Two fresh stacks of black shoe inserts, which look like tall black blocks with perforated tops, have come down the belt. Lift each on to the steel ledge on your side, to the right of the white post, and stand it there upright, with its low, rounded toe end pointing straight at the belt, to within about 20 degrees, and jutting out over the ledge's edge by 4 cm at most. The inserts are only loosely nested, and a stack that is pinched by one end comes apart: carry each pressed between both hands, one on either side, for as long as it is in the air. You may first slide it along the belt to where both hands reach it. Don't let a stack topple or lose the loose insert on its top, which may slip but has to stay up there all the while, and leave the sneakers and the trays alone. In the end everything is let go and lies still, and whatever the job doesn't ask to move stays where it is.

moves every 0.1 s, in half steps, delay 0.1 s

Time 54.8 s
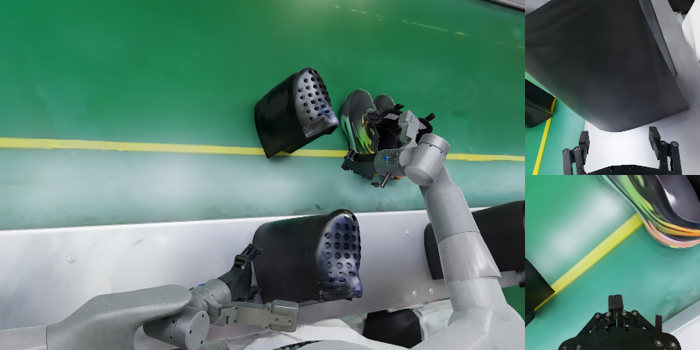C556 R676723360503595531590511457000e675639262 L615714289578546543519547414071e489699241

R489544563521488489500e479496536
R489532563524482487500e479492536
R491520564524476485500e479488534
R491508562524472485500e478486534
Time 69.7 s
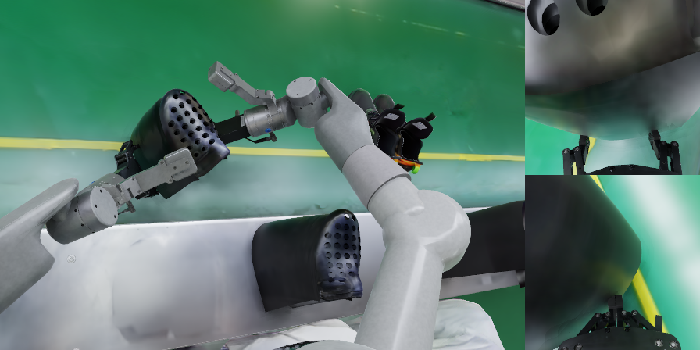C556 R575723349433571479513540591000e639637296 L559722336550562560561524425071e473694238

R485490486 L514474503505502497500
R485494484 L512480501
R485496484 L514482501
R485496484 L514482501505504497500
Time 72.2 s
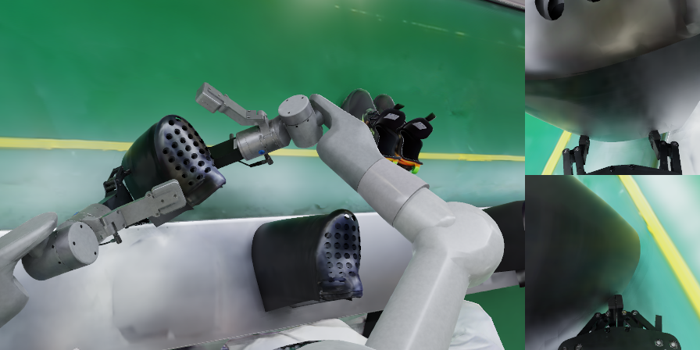C556 R571722332437573475519546587000e648630291 L555721320553562558558524422071e465694227

R479490460494500501500 L501486478503504497500
R478490462493500502500e513504491 L501486478505504497500
R477490459491500502500e513506491 L500488475505506497500
R475492457491500502500 L498488475502506499500
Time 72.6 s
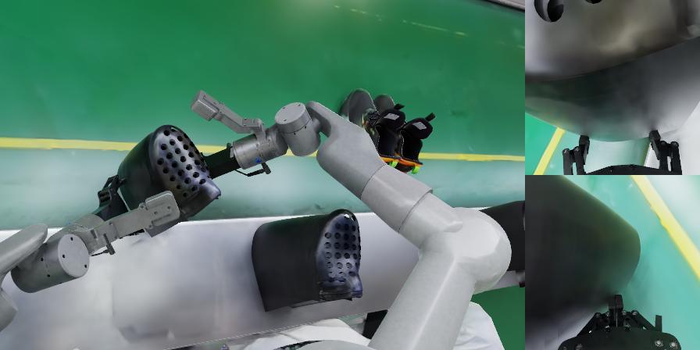C556 R570722327438574474522548585000e651629290 L553721316554561558557524421071e462693223

R476492461493500502500 L499488477502506499500
R478490462493500502500 L499486477503506497500
R477488459494500501500 L500486475503506497500
R475488459494502501500 L498486475503506497500
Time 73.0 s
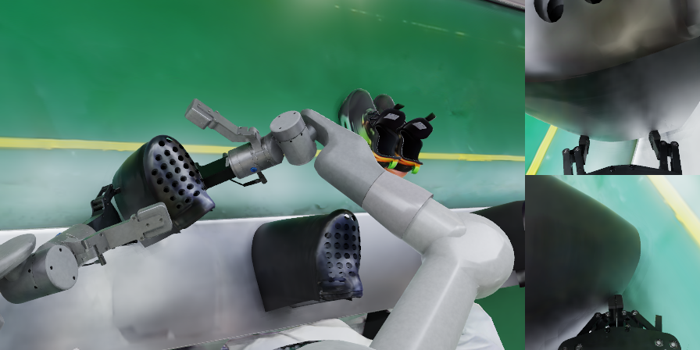C556 R568722322439574473525551582000e653630288 L551721311555562556554524420071e458691220

R476490461493500502500 L499488479503506497500
R476488461493500502500 L499488479503508497500
R474488461493502502500 L497486477503508497500
R473488459493502502500 L496486474503508497500
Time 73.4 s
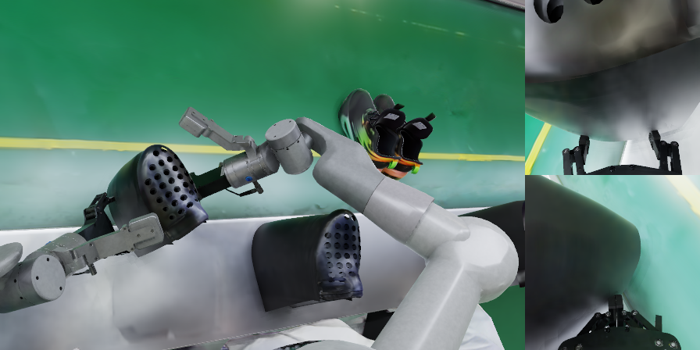C556 R566722316439575473530552580000e655629287 L548721306557562554551524418071e454688215

R476488463493502502500 L499486477503506497500
R476488463493502502500 L499488477503508497500
R474488463493502502500 L497488477503508497500
R472488460493502502500 L496488474503508497500
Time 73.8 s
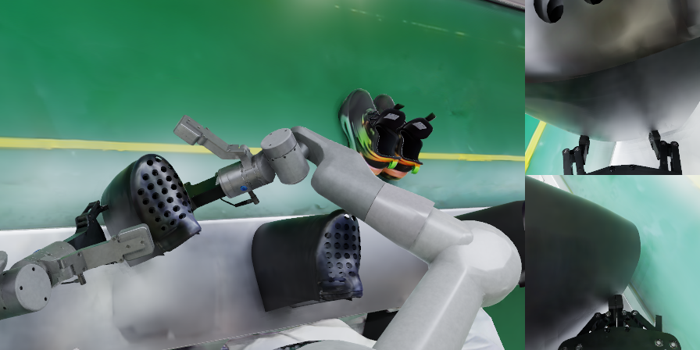C556 R564722312440575473533554577000e656629286 L546721302559562552549524416071e450684212

R476488463493502502500 L497486477503508497500
R476488463493502502500 L497488477503510497500
R474490463493504502500 L497488477502510499500
R474490461492504500500 L496488474500510498500
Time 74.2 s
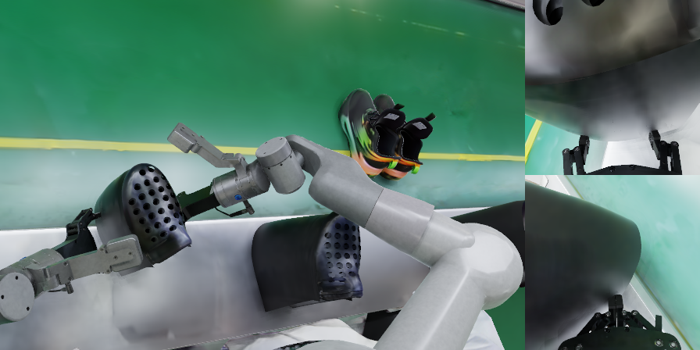C556 R561722307440575473537556574000e657629285 L542721298561561550545525414071e446680209

R475490465493504502500 L499486477501508496500
R475488467493504502500 L499488477503508497500
R473490465493506502500 L498488475503510497500
R472490462493504502500 L496488474501512496500
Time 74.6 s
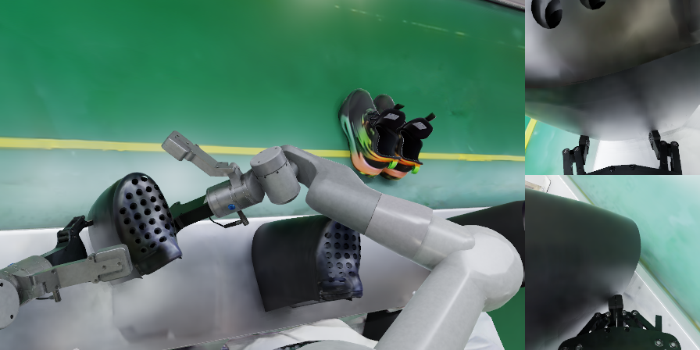C556 R558722301440576473542558570000e658630284 L539721293563562547541525412071e443675206

R474490469495504503500 L499488477501510496500
R474492471495504503500 L499490479503508497500
R473494469493506502500 L497494477501510496500
R473494467493506502500 L496494474501510496500
